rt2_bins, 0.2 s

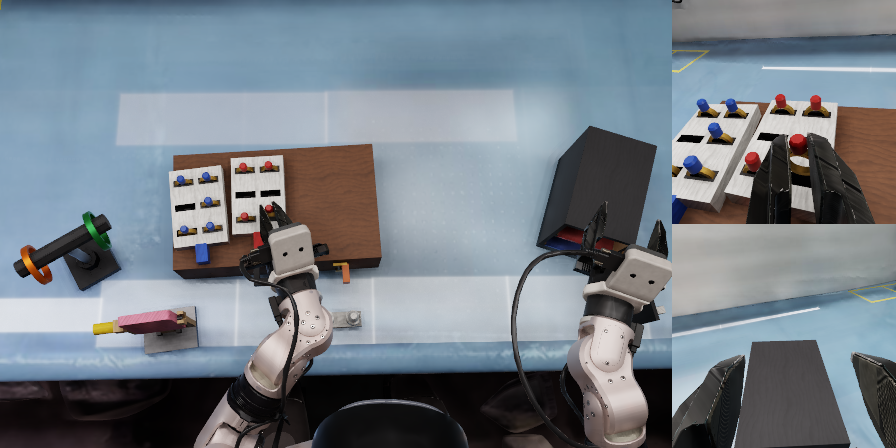R 302 -314 215, 93 -37 -9, -37 -93 1, 60. L 340 120 126, 91 33 -25, 32 -94 -9, 11. Camera 98 33 940, 27 0 -96, 0 -100 0

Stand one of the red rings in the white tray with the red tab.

0 128 128 128 128 128 128 72 128 128 126 128 128 128 240
